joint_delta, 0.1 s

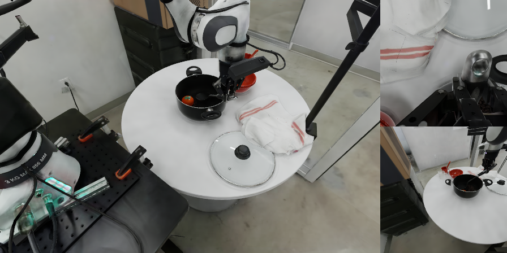R joints -5 40 -11 -110 3 149 -82, 585 -185 162, -4 -11 -99, -92 40 0, 24. Camera 73 -434 650, 49 43 -76, 63 -78 -4

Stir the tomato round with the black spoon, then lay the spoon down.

R639431394495390364674477
